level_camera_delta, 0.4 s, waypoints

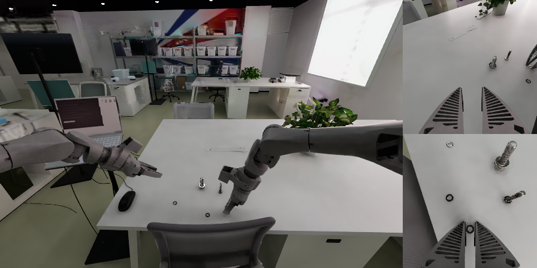R 109 612 480, -26 96 13, 43 0 90, 19. L -207 491 581, 53 70 47, 66 0 -75, 42. Base. Camera 630, 0 45 89, 100 0 0

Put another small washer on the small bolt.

R499501500500500500491 L500500500500500500501 B500500500
